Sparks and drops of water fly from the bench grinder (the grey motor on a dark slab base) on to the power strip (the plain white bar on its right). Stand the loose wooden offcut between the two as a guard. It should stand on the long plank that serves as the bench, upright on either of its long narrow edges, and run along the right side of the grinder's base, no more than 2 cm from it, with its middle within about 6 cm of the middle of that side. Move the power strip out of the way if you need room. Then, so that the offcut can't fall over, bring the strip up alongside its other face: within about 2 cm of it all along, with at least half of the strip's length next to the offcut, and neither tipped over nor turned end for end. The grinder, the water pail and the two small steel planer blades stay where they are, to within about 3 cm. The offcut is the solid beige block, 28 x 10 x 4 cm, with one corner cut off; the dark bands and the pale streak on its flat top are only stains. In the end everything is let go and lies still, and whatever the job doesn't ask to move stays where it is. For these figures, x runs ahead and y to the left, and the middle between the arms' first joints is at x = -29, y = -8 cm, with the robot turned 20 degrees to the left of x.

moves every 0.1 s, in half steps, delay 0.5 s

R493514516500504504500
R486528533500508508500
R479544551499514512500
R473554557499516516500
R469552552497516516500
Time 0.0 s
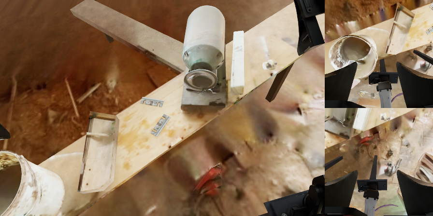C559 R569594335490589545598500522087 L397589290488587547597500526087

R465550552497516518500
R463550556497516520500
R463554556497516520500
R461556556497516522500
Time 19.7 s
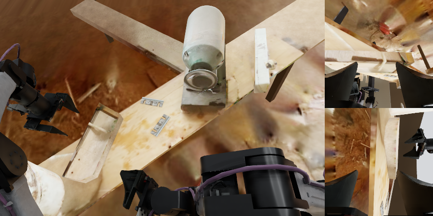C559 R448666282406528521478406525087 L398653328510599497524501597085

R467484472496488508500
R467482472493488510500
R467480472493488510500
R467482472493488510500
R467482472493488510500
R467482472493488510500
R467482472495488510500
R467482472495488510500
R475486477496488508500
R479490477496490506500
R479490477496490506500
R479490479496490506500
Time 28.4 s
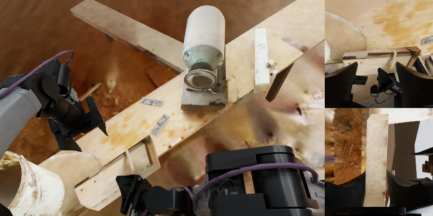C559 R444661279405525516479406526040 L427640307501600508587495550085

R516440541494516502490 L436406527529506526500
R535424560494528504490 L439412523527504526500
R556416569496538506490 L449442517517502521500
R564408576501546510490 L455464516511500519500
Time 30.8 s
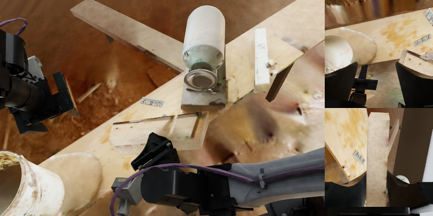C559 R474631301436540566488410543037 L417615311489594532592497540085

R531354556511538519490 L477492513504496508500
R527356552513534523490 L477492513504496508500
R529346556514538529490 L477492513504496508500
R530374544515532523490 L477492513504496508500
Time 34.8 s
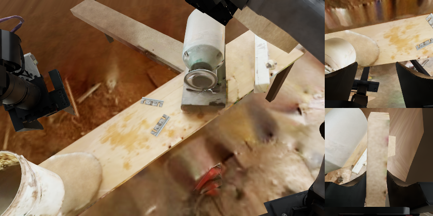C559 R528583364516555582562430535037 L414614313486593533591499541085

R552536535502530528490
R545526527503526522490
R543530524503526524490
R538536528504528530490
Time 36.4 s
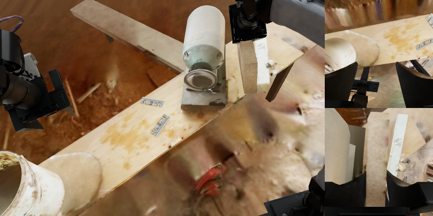C559 R544628379509577563600491496037 L414614313486593533591499541085

R509484513516506503490
R509478515516504503490
R509480517516504501490
R509484515514504501490
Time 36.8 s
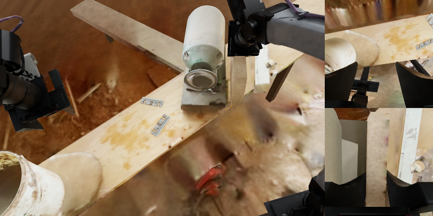C559 R542642377505577564599503488037 L414614313486593533591499541085

R509476515512504501490
R509474517512504501490
R507476518512504501490
R507480516512504501490
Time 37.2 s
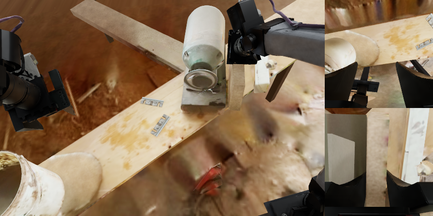C559 R542647376504576565599505488037 L414614313486593533591499541085

R507482516512504501490
R509486515510504501490
R509490511508504498490
R510490509506504498490
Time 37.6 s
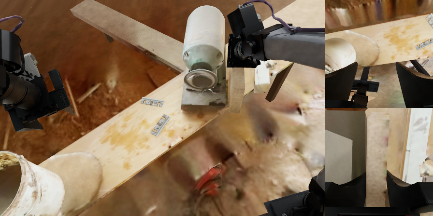C559 R542650376504576565599505488037 L414614313486593533591499541085

R510490509506504498490
R512490509506504498490
R512490509504506498490
R512490509504504498490
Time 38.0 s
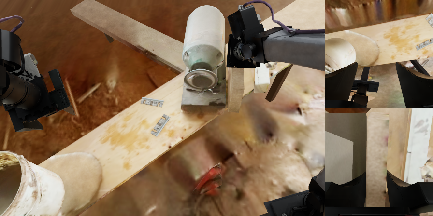C559 R542650377503574567599506488037 L414614313486593533591499541085

R512490509504504498490
R512490509504504498490
R512490509504504498490
R510490509504504498490
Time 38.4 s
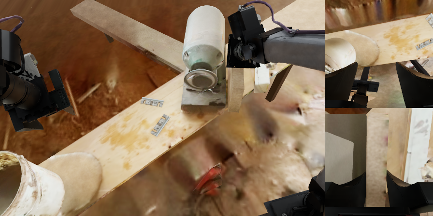C559 R542650377503573568599507488037 L414614313486593533591499541085

R510490507504504498490
R510492507504504498490
R510490507504504498490
R510492507504504498490
R510492507504504498490
R510492507504504498490
R510492507504504498490
R510490507504504498490
R510492507504504498521
R508492504504504498521
R508492504502504498518
R508498498
R506496498
R506496498
R506496498
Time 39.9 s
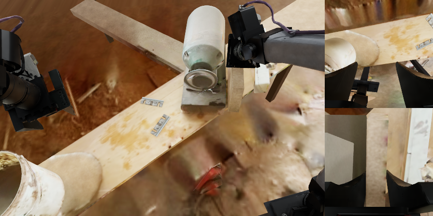C559 R542650378504572569599507488047 L414614313486593533591499541085

R508472496
R510448497
R510402509
R507362518512500503500
R540362528515498513494
R572378532515496519494
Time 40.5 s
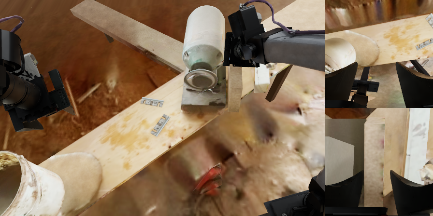C559 R542650377505572569599506487057 L414614313486593533591499541085

R589434527509492523481
R575476520505484522484
R557502515503478522491
R542534504501476520479
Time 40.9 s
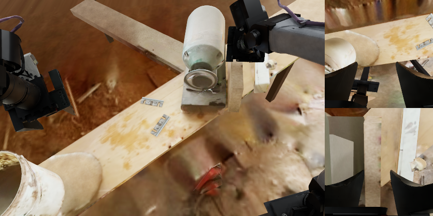C559 R544640376506575566599505486056 L414614313486593533591499541085

R530556498497478518480
R518564493495478516489
R510560495495480514500
R506562494493482510484
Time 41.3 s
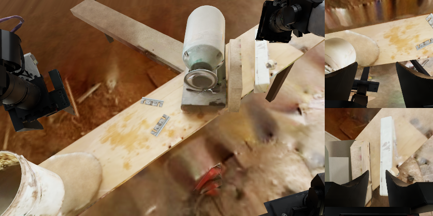C559 R562629382502570571597516481036 L414614313486593533591499541085

R502566492490484507484
R498562492490486507500
R498556494492488508500
R498550494494490506500
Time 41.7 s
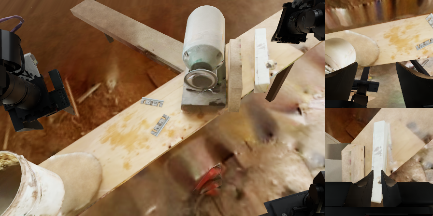C559 R571633384493567574596525486016 L414614313486593533591499541085

R498548492492490506500
R498548492492490506500
R498548492492490506500
R498546492492490506500
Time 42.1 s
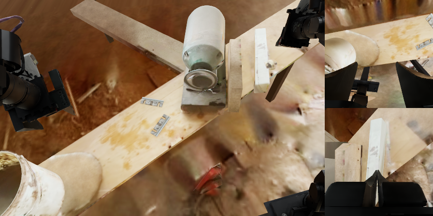C559 R574638384489567574595528489000 L414614313486593533591499541085

R494540492492490504500
R492536492492492504500
R490532491492492504500
R490532491492492504500
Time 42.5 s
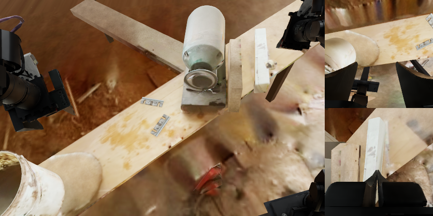C559 R575640384487566574595530490000 L414614313486593533591499541085

R490532491492492502500
R490532491492492502500
R490532491492492502500
R490532491492492504500
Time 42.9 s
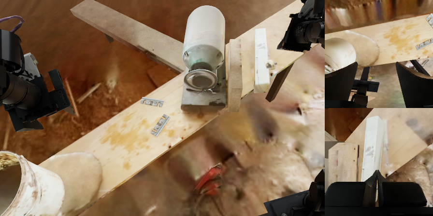C559 R576642384486566573595530491000 L414614313486593533591499541085

R490532491492492504500
R492528492494494502500
R494522492494494502500
R494520494496496502500
R494518496496496502500
R494518494496496502500
R494518494496496502500
R494518494496496502500
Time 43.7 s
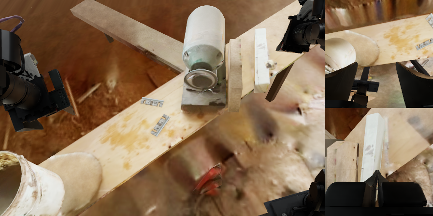C559 R575644384485567572595530491000 L414614313486593533591499541085

R494516496496496502500
R494516496496496502500
R494514496496496502500
R494514496496496502500
R494514496496496502500
R494514496496496502500
R494514496496496502500
R494514496496496502500
R496512498
R496508498
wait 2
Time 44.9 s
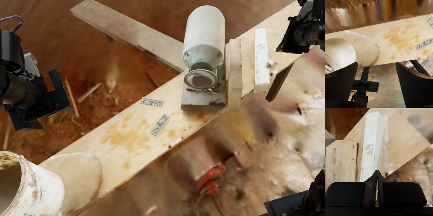C559 R575644384485568572595530492000 L414614313486593533591499541085

hold
R502524498
R502548498
R502576496
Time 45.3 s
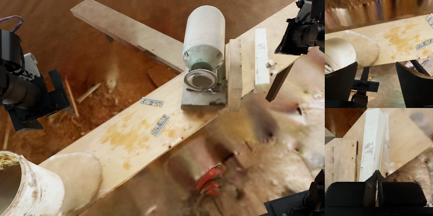C559 R575646383483568571595531492000 L414614313486593533591499541085

R504590492
R504568492
R484546497
R466526506
R451514511
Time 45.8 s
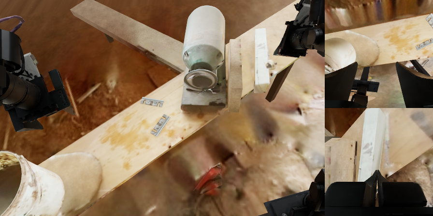C559 R574650384483568572595531493000 L414614313486593533591499541085

R438512507
R440506507
R441500511500506500500
R443500511500506502500
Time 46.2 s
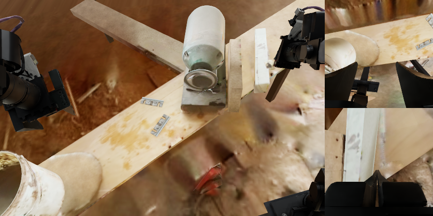C559 R574661383483569570595531493000 L414614313486593533591499541085

R447496515502506502500
R451490519504506502500
R451484521506504502500
R449484523506504502500
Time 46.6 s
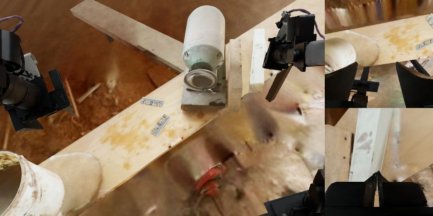C559 R565663384482569570595530494000 L414614313486593533591499541085

R445486523506502504500
R447488519504500506500
R449488515504498508500
R475484509504496508500
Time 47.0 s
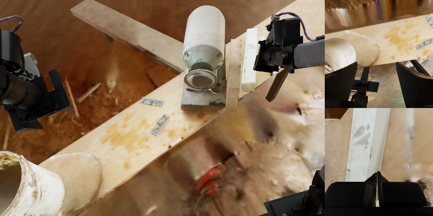C559 R559664383485571569596528492000 L414614313486593533591499541085

R504480504503494510500
R528468496504494508514
R549458489504496504508
R551452491506498500505
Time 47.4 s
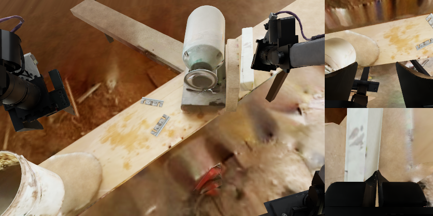C559 R559664385489570570596526489000 L414614313486593533591499541085

R529408486508500492520
R505376476509502486524
R495346478513504481539
R491330489519508477526
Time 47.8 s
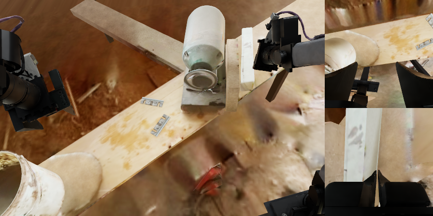C559 R561664384485571569595529490007 L414614313486593533591499541085

R492330498519510475536
R498334500519512475522
R502358502519512479522
R504380506521512483511
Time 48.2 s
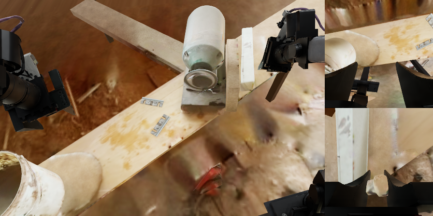C559 R566657376487576564596526488036 L414614313486593533591499541085

R507412510519512489506
R507434512516510493500
R507446512516508495500
R503446512516506497500
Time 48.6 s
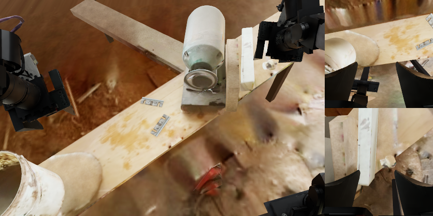C559 R563638371496577563598516488079 L414614313486593533591499541085

R501446512516506499500
R501446512516506499500
R499446512516506499500
R499446512516506499500
